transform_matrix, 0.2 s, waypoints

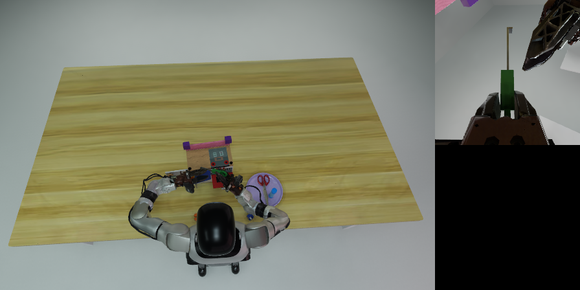R 278 -17 304, 55 66 52, -83 48 28, 14. L 273 42 297, 22 -98 4, 37 12 92, 28. Camera -110 -7 1299, 46 -1 -89, -4 -100 -1
right matrix: 0.068 -0.833 0.549 0.278 0.584 0.479 0.655 -0.017 -0.809 0.276 0.519 0.304; gripper: 0.014
left matrix: 0.901 0.375 0.218 0.273 0.187 0.119 -0.975 0.042 -0.391 0.919 0.037 0.297; gripper: 0.028

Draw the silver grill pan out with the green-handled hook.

right matrix: 0.181 -0.827 0.532 0.271 0.465 0.549 0.695 -0.022 -0.867 0.121 0.484 0.304; gripper: 0.000
left matrix: 0.899 0.377 0.222 0.274 0.193 0.116 -0.974 0.044 -0.393 0.919 0.031 0.296; gripper: 0.029
